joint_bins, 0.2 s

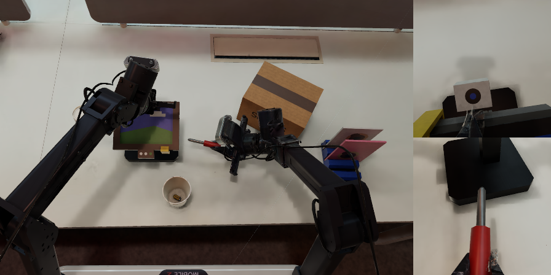R joints 13 107 65 -14 -49 -48, 381 -93 69, 19 81 -55, 97 -25 -2, 16. L joints -30 109 110 -53 -15 -16, 465 92 191, 60 -8 -80, -15 -99 -1, 0. Camera 8 -11 957, 41 -6 -91, -2 -100 6

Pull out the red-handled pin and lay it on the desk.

129 113 92 168 148 156 0 124 115 113 135 125 127 0
